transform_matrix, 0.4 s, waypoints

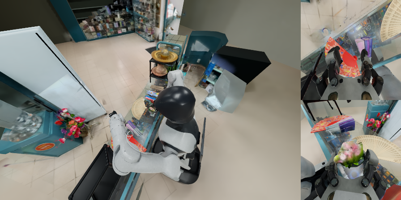R 307 -191 109, 59 75 -29, 79 -62 0, 83. L 512 105 158, 30 -18 -94, -50 -86 1, 60. Camera 84 307 1041, 25 -54 -80, -91 -41 -1
right matrix: 0.178 0.788 0.589 0.307 0.227 -0.615 0.755 -0.191 0.957 -0.001 -0.289 0.109; gripper: 0.083
left matrix: 0.812 -0.503 0.296 0.512 -0.471 -0.864 -0.179 0.105 0.346 0.006 -0.938 0.158; gripper: 0.060

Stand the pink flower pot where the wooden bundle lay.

right matrix: 0.155 0.831 0.535 0.301 0.235 -0.557 0.797 -0.184 0.960 0.002 -0.282 0.089; gripper: 0.042
left matrix: 0.812 -0.503 0.296 0.512 -0.471 -0.864 -0.178 0.104 0.345 0.005 -0.939 0.158
